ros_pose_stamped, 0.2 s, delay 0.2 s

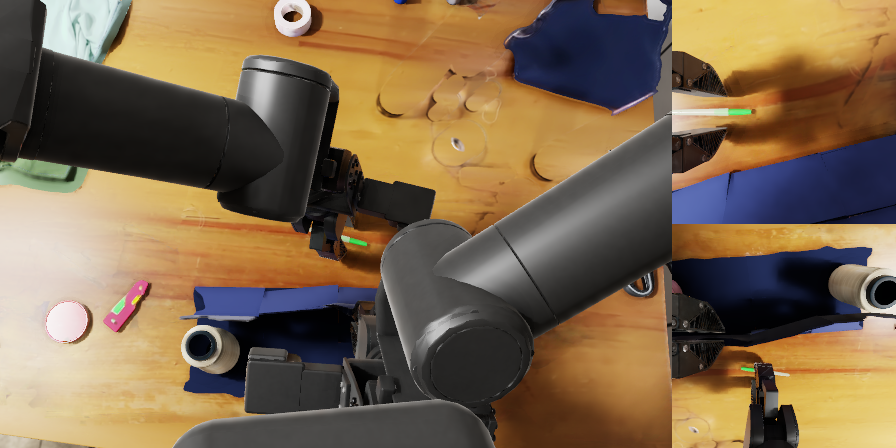R 227 -42 149, 37 11 -92, 93 -8 36, 9. L 349 -19 23, -5 -17 -98, -97 26 1, 33. Camera 149 0 845, 25 -2 -97, 0 -100 2
right_pose: {position: {x: 0.2269, y: -0.0421, z: 0.1487}, orientation: {x: 0.713, y: 0.674, z: 0.173, w: 0.088}}
right_gripper: {position: 0.0089}
left_pose: {position: {x: 0.3490, y: -0.0190, z: 0.0225}, orientation: {x: 0.606, y: -0.791, z: 0.050, w: 0.071}}
left_gripper: {position: 0.0329}

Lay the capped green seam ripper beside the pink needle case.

right_pose: {position: {x: 0.2271, y: -0.0420, z: 0.1488}, orientation: {x: 0.713, y: 0.673, z: 0.174, w: 0.088}}
right_gripper: {position: 0.0000}
left_pose: {position: {x: 0.3487, y: -0.0206, z: 0.0139}, orientation: {x: 0.606, y: -0.791, z: 0.051, w: 0.071}}
left_gripper: {position: 0.0279}
